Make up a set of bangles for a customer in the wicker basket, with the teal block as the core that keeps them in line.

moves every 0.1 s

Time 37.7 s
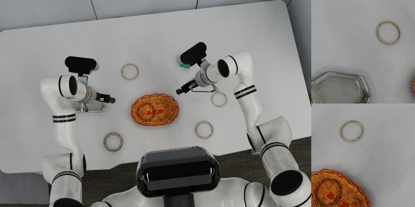C575 R529815350469594512577518561063e575744291 L457808337518597517597485484062e444745274

R504497497500502499460 L504502500501502500460
R509494495501505499460 L508504500501503501460
R512493493501505498467 L510506500501504501462
R508497495500503499485e512500498 L507504500501503500480e492500497
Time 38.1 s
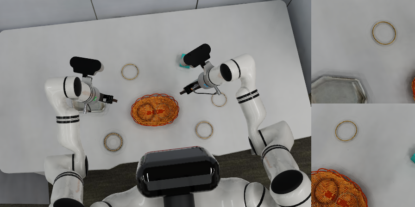C575 R531813348471595514581516556021e577746289 L460809337518597517597486479017e445746273

R507497495500503499494e514499499 L507505500501503500492e489500497
R513495496501505498500 L506506501501503501500
R514495494501505498500 L509506501502504501500
R514500493500506498500 L512506500502505501500
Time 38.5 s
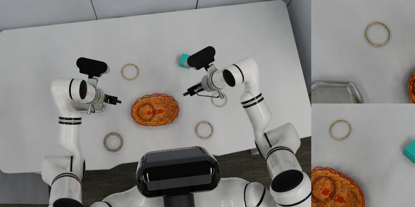C575 R535811346474595517585514551017e581747287 L463811337518597519596487474012e443746272

R513505493500506498500 L512507499502505501500e494500497
R512506493500505498500e514502493 L512507500501504501500e491499498
R511507493500505498500e515501493 L508506501501504501500
R513507496501505498500 L509506501502504501500
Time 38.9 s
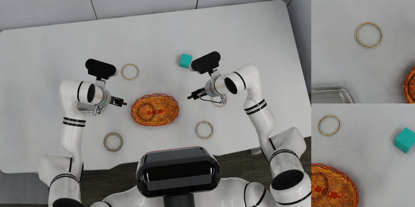C575 R540814343478596519589512544017e584748284 L467814337517597519594489468012e442746272

R512509495501505498500 L512506501502505501500
R510509494501505499500 L512507500502505501500e494498500
R509509494501506499500e510502491 L512507500502505501500e491497501
R509509495501506498500e511500494 L508506501501504501500
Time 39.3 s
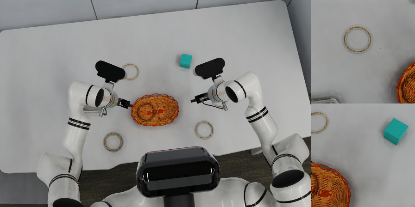C575 R543817341481596521592510538017e586750280 L472816337518596521592491461012e441746271

R511509496501505498500 L509506501501504501500
R512509496501505498500 L512506501502505501500
R511509495501505498500 L513506500502505500500e495498502
R509509494501505499500 L511507500501505500500e493496503
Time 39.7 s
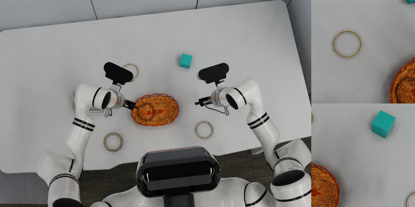C575 R548821339486596524595506531017e589751276 L477819337518596521589493454012e441746272

R509509494500506499500e509500494 L508506501502504501500
R509508494500506498500e510498497 L510505502502504501500
R508504498 L508503500e496496504
R507504499501502499500 L506503500501503501500e494495505
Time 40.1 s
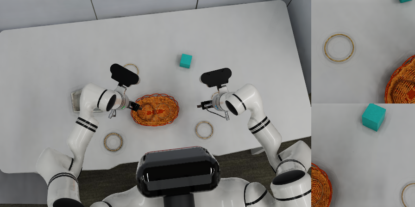C575 R551824336489596525597505524017e591751274 L481821337518596522586495450012e441745273

R507505498501503499500 L505503502502503501500
R507507496501504499500 L507504502501503501500
R505506496500503499500e507499498 L507505501501503501500
R504504497500503499500e508497501 L507503500e496495505
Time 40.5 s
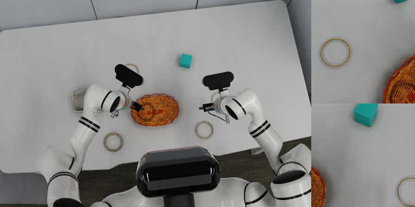C575 R553826335492596525598503520017e592752272 L483823338518596523584497446012e441745274

R506503500 L506503500501502500500e494494505
R505503500501502499500 L503501502
R506504498 L503502501501502500500
R504504498500502500500 L504502500
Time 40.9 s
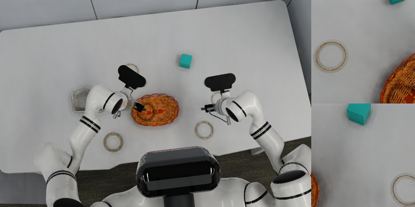C575 R555828334493596526598502517017e593751271 L485823338519595524583498444012e439743275

R503503498500502500500 L504503500500502500500
R503503499501502499500 L504503500e497494506
R503503498e506497502 L504502500e495494507
R502502498500501500500e507496503 L501500502501501501500
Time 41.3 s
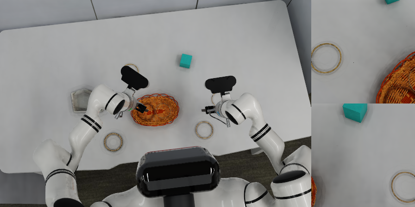C575 R556829333494596527599502515017e594751270 L487824338519595523582498443012e439742276

R504501501 L501501502
R502500501500501500500
R501501500500502500500 L502501500500501500500
R502501500 L502501500
